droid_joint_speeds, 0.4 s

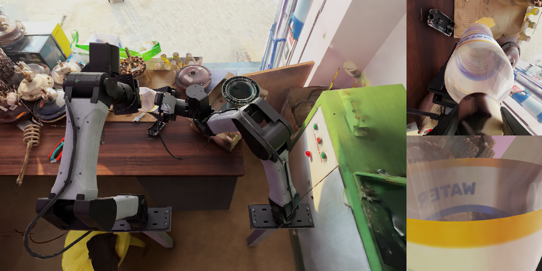R joints 42 117 66 49 -30 -35, 362 193 184, 31 95 -4, 80 -23 56, 76. L joints -3 71 89 -73 5 -98, 287 210 299, 57 -12 -82, 82 9 56, 32. Camera -180 6 852, 51 1 -86, -2 -100 -2

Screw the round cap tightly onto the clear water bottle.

[0.00, 0.00, 0.00, 0.00, 0.00, 0.00, 0.64, -0.01, -0.01, -0.02, 0.02, -0.02, 0.90, 1.00]
